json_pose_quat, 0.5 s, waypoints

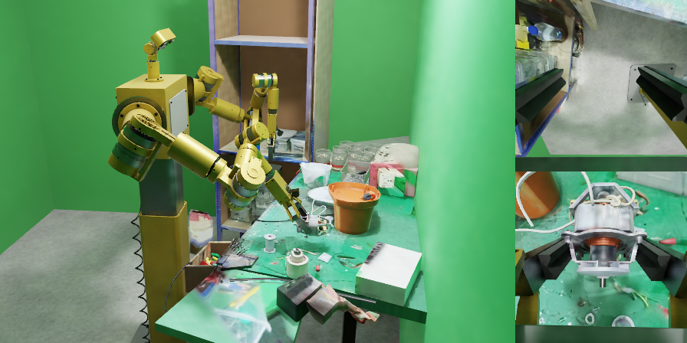R 527 -201 84, 62 -2 -79, -3 -100 0, 69. L 344 486 100, -2 1 -100, -2 -100 -1, 91. Camera 508 -1777 859, -10 93 -34, 99 10 0
{"right": {"position": [0.527, -0.201, 0.084], "rotation": [0.007, 0.945, -0.016, 0.326], "gripper": 0.069}, "left": {"position": [0.344, 0.486, 0.100], "rotation": [0.007, -1.000, 0.009, 0.008], "gripper": 0.091}}

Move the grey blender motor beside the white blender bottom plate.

{"right": {"position": [0.477, -0.029, 0.086], "rotation": [-0.070, 0.924, 0.204, 0.316], "gripper": 0.028}}
